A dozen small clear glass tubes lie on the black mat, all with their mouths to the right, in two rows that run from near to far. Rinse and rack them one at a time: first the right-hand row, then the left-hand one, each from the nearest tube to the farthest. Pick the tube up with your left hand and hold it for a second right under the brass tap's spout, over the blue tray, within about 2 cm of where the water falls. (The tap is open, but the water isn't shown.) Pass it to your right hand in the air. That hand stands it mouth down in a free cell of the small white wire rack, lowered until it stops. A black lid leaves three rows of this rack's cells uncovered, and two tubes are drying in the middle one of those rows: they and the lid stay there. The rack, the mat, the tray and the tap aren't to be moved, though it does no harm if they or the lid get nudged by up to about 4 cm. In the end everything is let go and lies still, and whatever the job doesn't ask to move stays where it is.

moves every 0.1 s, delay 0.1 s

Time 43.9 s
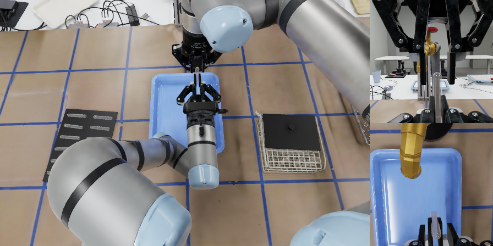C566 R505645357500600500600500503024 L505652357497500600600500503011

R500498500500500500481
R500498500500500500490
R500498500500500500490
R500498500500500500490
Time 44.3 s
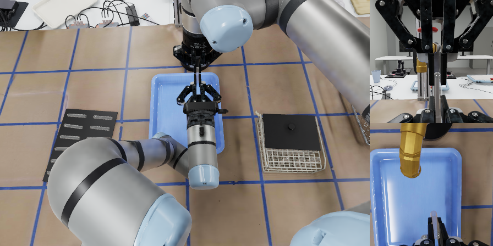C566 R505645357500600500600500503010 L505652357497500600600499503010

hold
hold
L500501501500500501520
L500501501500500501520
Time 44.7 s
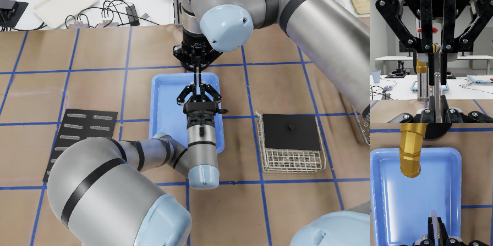C566 R505645357500600499600500503010 L505652357497500600600499503010

L500501501500500501520
L500501501500500500520
L500501500500500500516
hold
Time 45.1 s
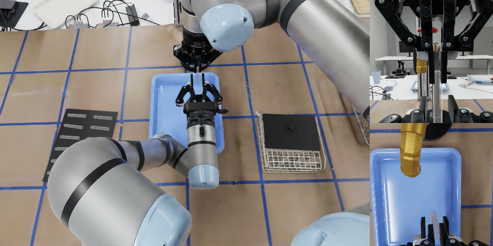C566 R505645357500600500600500503010 L505652357497500600600500503031

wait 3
L500500493
L500500486
L489500470498500498500
L479499455496500496500
R507501500 L458500456488499488500
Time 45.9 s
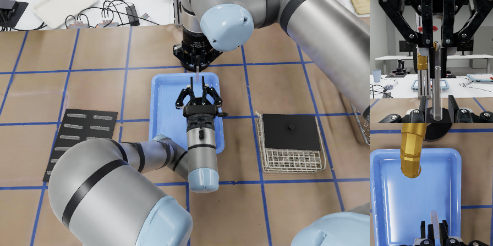C566 R505645357500600500600500503010 L504653354497501600600499503031

R514501500 L440502460480498480500
R534502496 L429507467472495472500
R552501491 L422512473466493466500
R571500480500495500490 L421517475462489463500
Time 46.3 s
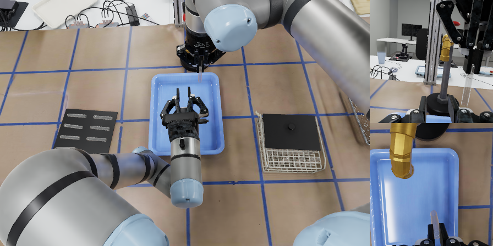C566 R508645357500600500600500503010 L492653345497516599599486505031

R585501470500491500490 L421520475459486462500
R587502461500479500490 L421523475458481463500
R585502455500469500490 L422524474458478464500
R579503450500459500490 L422524473458475466500
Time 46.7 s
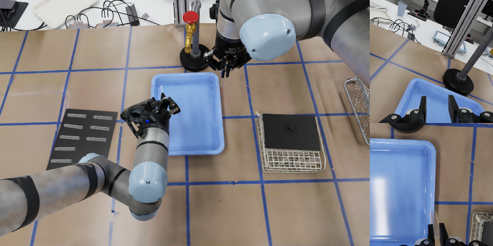C566 R527646351500600499599500511010 L473657341497548588589461524031

R574503448500452500490 L423524473458472468500
R570503445500449500490 L424525473458470470500
R567503443500447501490 L425525473458467473500
R564504441500446501490 L426527474458465476500
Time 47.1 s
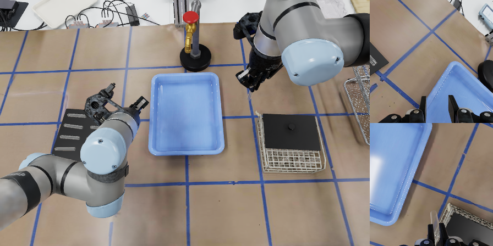C566 R546646339500600499589500546010 L455664335497576565568454557031

R562505440500445501490 L427527475458463479500
R561507440501445500490 L428531476458462483500
R561509440501445500490 L430535477459462486500
R560512441501447500490 L434541479464466490500
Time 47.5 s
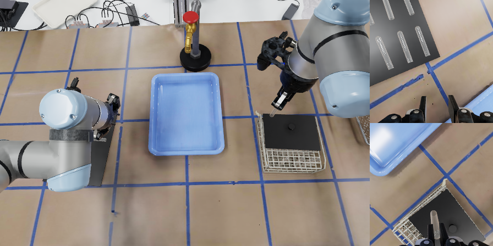C566 R561647325500600499559500581010 L437671330498594533539470587031

R559515442500449500490 L437547481468470493500
R557521444500457500490 L447549485477478496500
R555526447500465500490 L456549489484485498500
R548533454500476500490 L469541493491492499500
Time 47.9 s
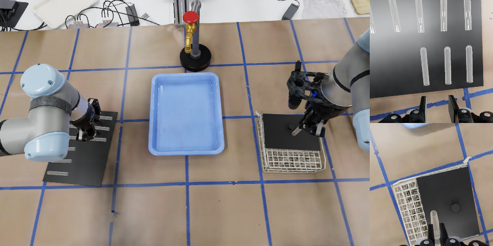C566 R576651311500600500521500598010 L421682326499600506514494599031

R542538460500485501490 L478533495495496499500
R532538470500492501490 L487522497498498500500
R524538479500496501490 L492514497
R516531487 L496508498
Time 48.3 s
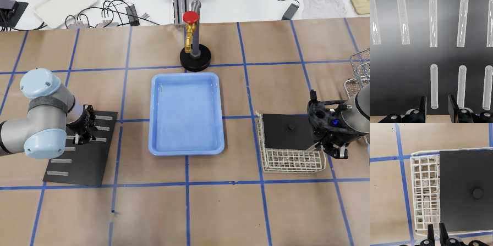C566 R587659302500600500505500600010 L415690324500600501508499600031

R510524492 L498504498
R505516495 L499502499
R502510497
R501506498
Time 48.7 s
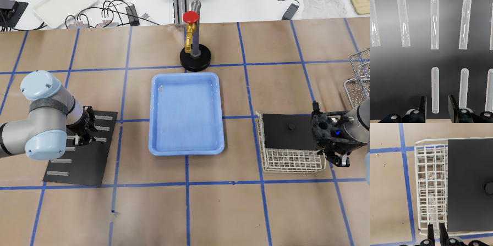C566 R590665299500600500504500600010 L415692324500600501508499600031

R500503499
R500502499
hold
hold
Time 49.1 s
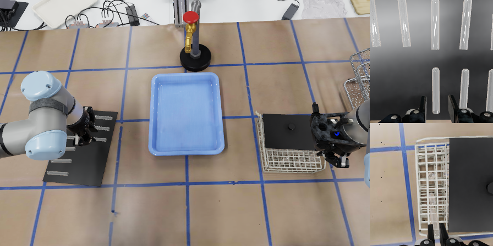C566 R590666299499600500504500600010 L415692324500600500508500600031

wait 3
R500502500 L500506500
R500505500 L500512500
R500507500 L500518500
R500509501 L500522500
R500510501 L500522500
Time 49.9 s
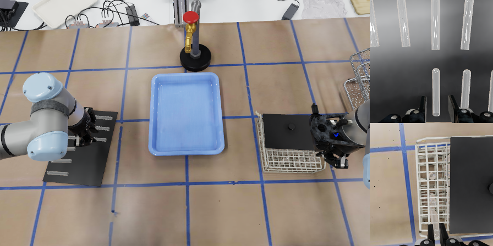C566 R590667299499600500504500600010 L415694324500600500508500600031

R500510501 L500521500
R500509500 L500516500
R499509500 L500513500
R499508500 L500508500
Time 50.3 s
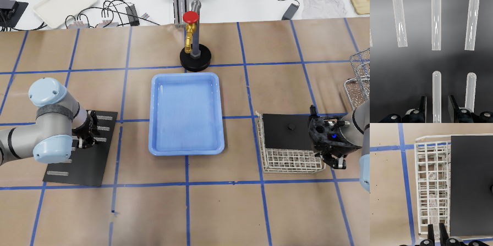C566 R590669299499600500504500600010 L415699324500600500508500600031

R499507500 L500505500
R500505500 L500503500
R500504500
R500502500
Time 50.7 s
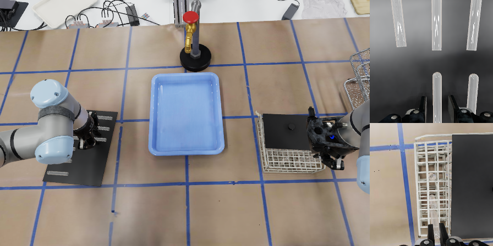C566 R590671299499600500504500600010 L415700324500600500508500600031

hold
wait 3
R500503500
R500505500
R500511500
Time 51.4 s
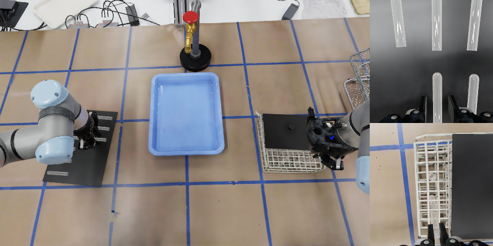C566 R590672299499600500504500600010 L415701324500600500508500600031

R500516500
R500520500
R500523500
R500523500
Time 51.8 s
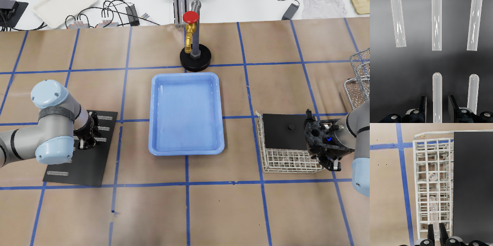C566 R590675299499600500504500600010 L415701324500600500508500600031

R500522500
R500520500
R500518500
R500515500
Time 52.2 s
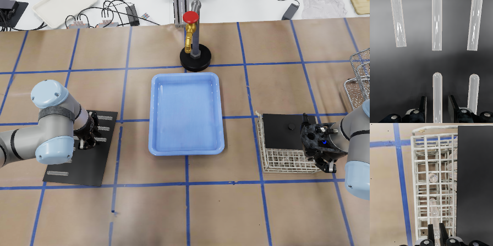C566 R590680299499600500504500600010 L415701324500600500508500600031

R500513500
R500510501
R500507501
R500505500
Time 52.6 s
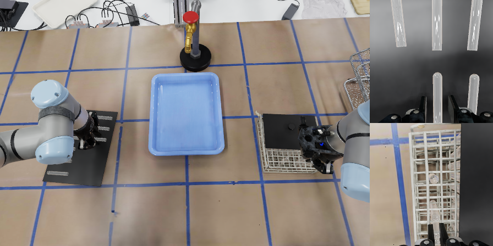C566 R590684299499600500504500600010 L415701324500600500508500600031

R500503500
hold
hold
hold
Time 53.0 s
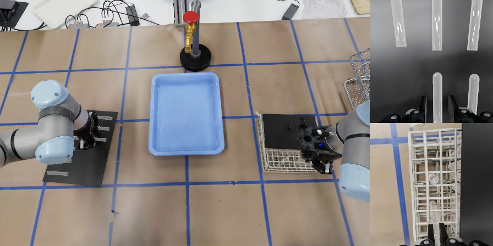C566 R590685299499600500504500600010 L415701324500600500508500600031

hold
R500499500500500499520 L500500500500500500470
R500499500500500499520 L500500500500500500470
R499493500500500500520 L500500500500500500470
R499487501500500500520
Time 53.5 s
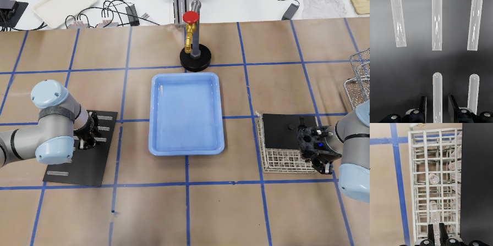C566 R590685299500600500504500600013 L415701324500600500508500600025

R496469506500500500513 L500493500500500500481
R492454511 L500487500500500500490
R482438523500501500500 L504469502500501500490
R473427533500503500500 L508453504501502500490
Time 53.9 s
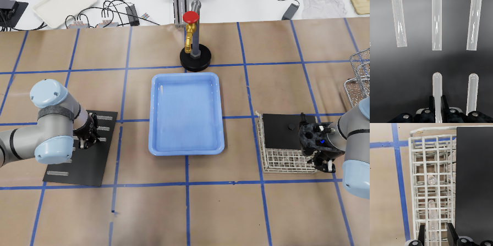C566 R589679300500600500504500600030 L415699324500600500508500600011

R465427542500513500500 L520438511507507500490
R459429548500523500500 L531428517513512501490
R457438550500534500500 L543430524521519503490
R456445551500543500500 L552435529527525504490
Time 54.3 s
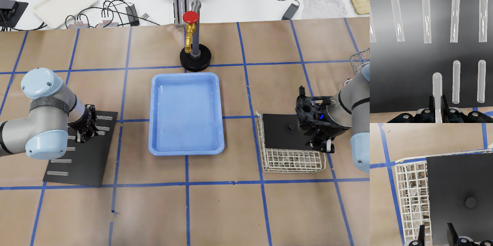C566 R582662310500600500513500599030 L418686326500600505513495599011

R455452552500548500500 L560445533532528507490
R455457552500551500500 L566455535534530509490
R454461553500552500500 L571464537535531512490
R453463554500553500500 L574471539535530514490
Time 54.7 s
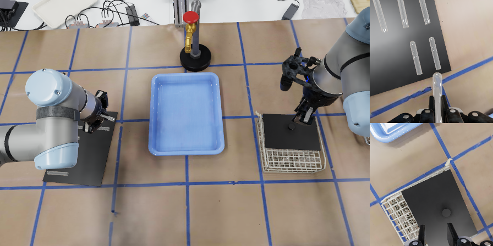C566 R571650322500600500549500587030 L432672335498595530535472590011

R453465555500553500500 L576477540535529517490
R453467556500553500500 L577482540535528518490
R453469556500553500500 L577485541535526521490
R453470556500553500500 L577487542535525522490
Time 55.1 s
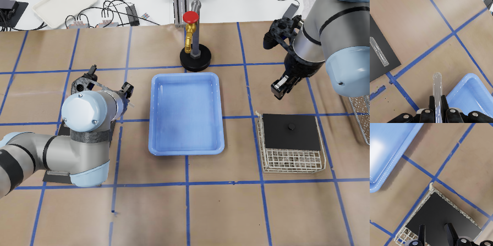C566 R560641335500600500582500557030 L450666345498582557560455567011

R454473554500548500500 L576488543535523525490
R456475552500543500500 L576490544535522526490
R460478546500532500500 L575492545534519527490
R464481542500524500500 L575494546533517528490
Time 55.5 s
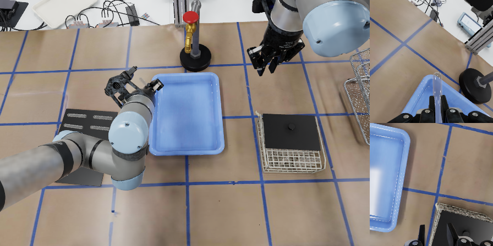C566 R549635349500600500598500520030 L468662356497561579580454538011

R472485533500515500500 L572497546529513524490
R478489525500509500500 L569500545524510521490
R486493516500505500500 L561503541517506515490
R492496510 L553504537511503510490
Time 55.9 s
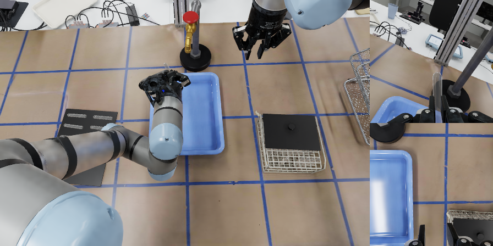C566 R541631357500600500600500504030 L486660368498539592592465517011

R496498505 L541505529507502506490
R498499503 L531505522504501503490
L520505514
L512504508
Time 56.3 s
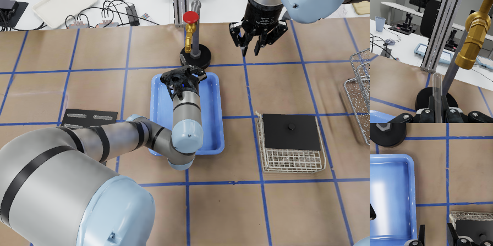C566 R540630359500600500600500503030 L496661375497531595594470512011

L506504504
L503503502
L501503500
L500502499
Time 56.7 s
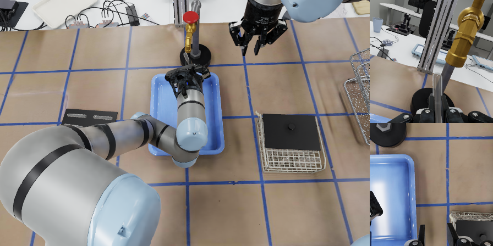C566 R540630359500600500600500503030 L499661377498530595595470512011

hold
hold
hold
hold
hold
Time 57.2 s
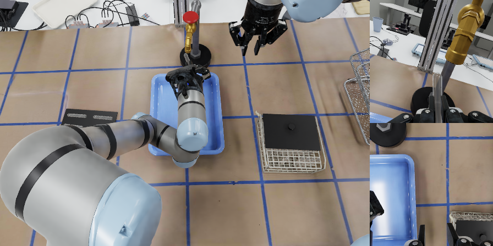C566 R540630359500600500600500503030 L499662377497531595595470512011

hold
R494500499 L500498501
R488500499 L500497501
R469501498 L500497496502500502490
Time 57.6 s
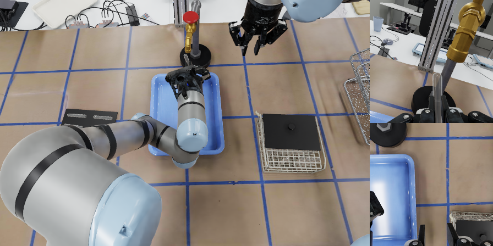C566 R539630359500600500600500503030 L499662377497531595595470512011

R453502497 L500497491503501504490
R434504496 L502495477509502509490
R420506495 L505495464513503514490
R417509495 L509490455517504519490
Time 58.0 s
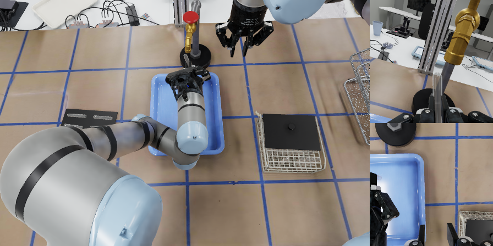C566 R529631358500600500600500503030 L499661374497527596596473511011

R417512495 L513485449520504522490
R435522495 L516481454519503521490
R452531496 L517478461518502520490
R470535498 L515482471514501516490
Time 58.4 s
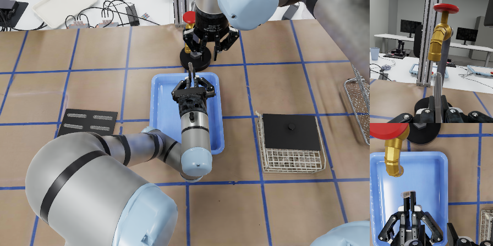C566 R511634357500600500600500503030 L501657364497512599599488504011

R483537499 L512485481511500512490
R491532499 L508491488507500508490
R496525500 L505496493504500505490
R498517500 L503499496
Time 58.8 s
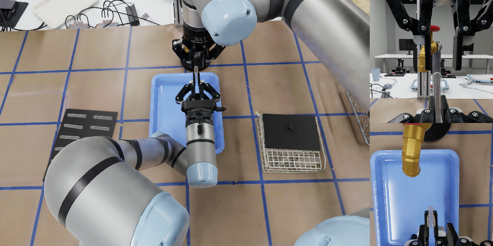C566 R505642357500600500600500503030 L504652358497501600600498503011

R499510500 L502501498
R500506500 L502502499
R500503500 L501503500
R500502500 L501503500
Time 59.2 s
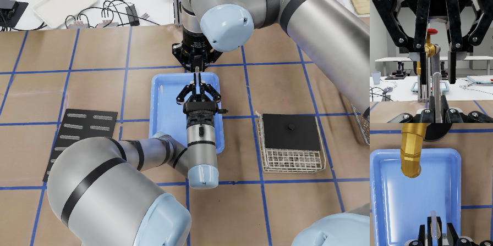C566 R505645357500600500600500503030 L505652357497499600600500503011

L500502500
hold
hold
hold
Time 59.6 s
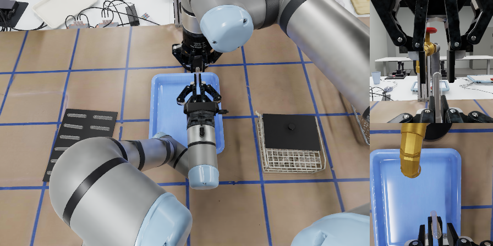C566 R505645357500600500600500503030 L505652357497500600600500503011

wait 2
R500499500500500500470
R500499500500500500470
R500499500500500500470
hold
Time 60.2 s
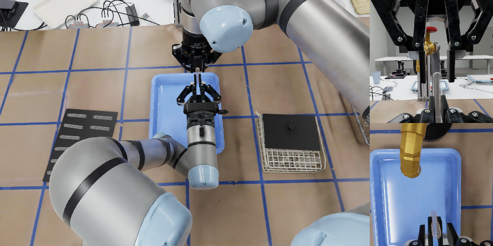C566 R505645357500600500600500503024 L505652357497500600600500503011

R500499500500500500481
R500499500500500500490
R500499500500500500490
R500499500500500500490 L500499500500500499520
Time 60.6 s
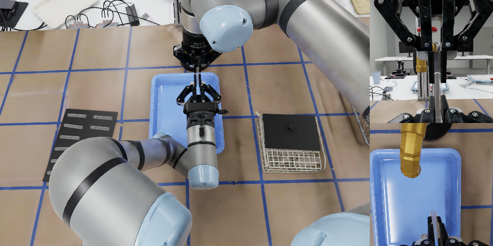C566 R505645357500600500600500503010 L505652357497500600600500503011

L500499500500500500520
L500500500500500500520
L500500500500500500520
L500500500500500500516
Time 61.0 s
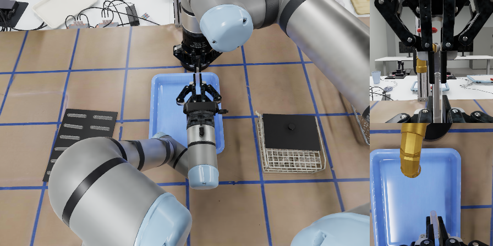C566 R505645357500600500600500503010 L505652357497500600600500503023

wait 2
L500500493
L500500486
L490500470498500498500
L481500456496500496500
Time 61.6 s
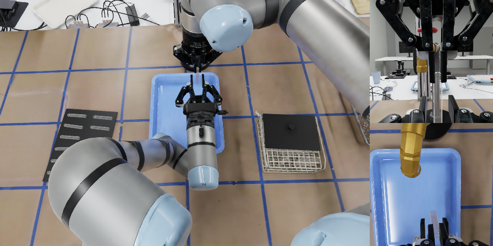C566 R505645357500600500600500503010 L505652356497500600600500503031

R507500500 L460503457487499488500
R513500499 L442505462479498480500
R532501495 L431510472471495473500
R549500492 L424514479465493467500
